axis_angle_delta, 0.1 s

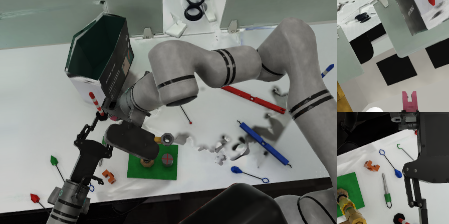R 405 8 333, 37 26 -89, 71 55 45, 14. L 396 48 329, 58 -81 8, 70 55 45, 36. Camera 124 49 1017, 30 -20 -93, -57 -82 0

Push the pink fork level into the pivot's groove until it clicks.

right position: 0.0 0.0 0.0; gripper: 0.0
left position: 0.7 -1.3 -1.0; rotation: -0.54 -0.17 -0.82 0.4; gripper: 3.7
